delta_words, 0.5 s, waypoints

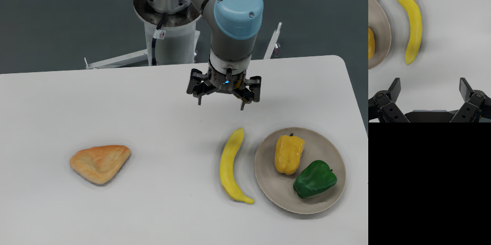R 92 796 458, 0 100 -1, -99 0 13, 89. Camera 970, 1 89 46, 100 -1 0

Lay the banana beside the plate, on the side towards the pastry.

done
